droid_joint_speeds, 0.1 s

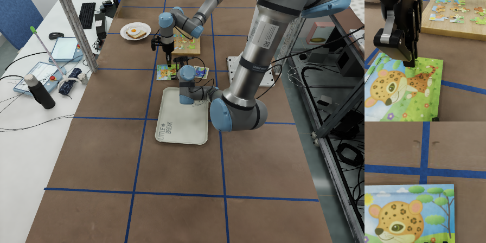R joints 32 -37 69 -81 112 63, 501 -30 29, 0 0 -100, 6 -100 0, 21. L joints -27 -120 -70 -169 -106 -10, 432 75 19, 18 -68 -72, -97 -25 -1, 0. Camera 375 1115 984, 3 -59 -81, -100 -3 -1

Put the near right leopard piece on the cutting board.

[-0.01, 0.01, 0.00, 0.00, 0.00, 0.01, 0.76, 0.01, 0.01, -0.01, 0.00, 0.01, 0.00, 1.00]
